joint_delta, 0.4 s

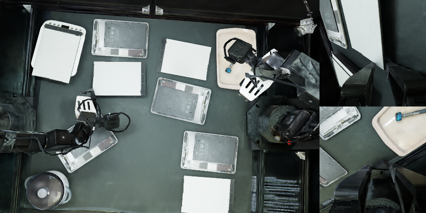R joints -41 -29 42 1 76 0, 125 -319 164, 0 -1 -100, 76 -65 0, 26. L joints -11 15 46 62 55 -54, 109 183 26, 72 -9 -69, -68 8 -73, 13. Camera 6 -12 840, 7 -6 -100, 0 -100 6

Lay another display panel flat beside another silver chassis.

R500500500500500500501 L507491501487485522498
